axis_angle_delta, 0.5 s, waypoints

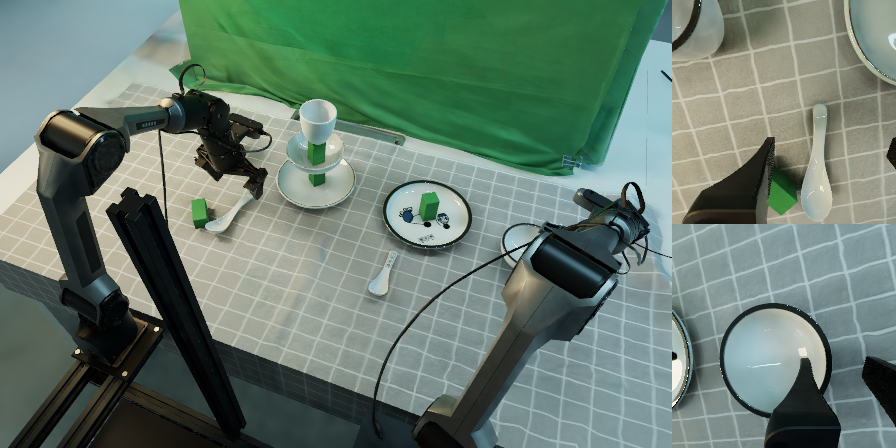R 436 -416 67, 35 11 -93, -16 -97 -18, 47. L 362 243 72, 16 -4 -99, -16 -99 1, 99. Camera -255 -230 875, 58 23 -78, 38 -92 0

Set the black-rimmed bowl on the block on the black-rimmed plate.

right position: 0.6 0.6 -2.1; rotation: -0.56 -0.69 0.47 0.8; gripper: 4.6
left position: 0.0 0.0 0.0; rotation: 0.53 -0.81 0.24 0.1; gripper: 9.9
